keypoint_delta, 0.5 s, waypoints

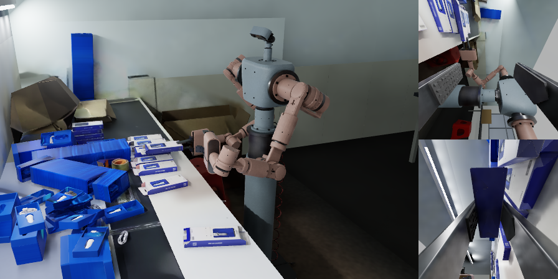R -172 779 2027, -89 -1 -46, -1 100 0, 29. L -15 591 1594, -18 0 98, 0 -100 0, 82. Camera 874, 0 34 94, 100 0 0

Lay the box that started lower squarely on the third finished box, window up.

R499531504500503499500494499 L500499499501496501500505501
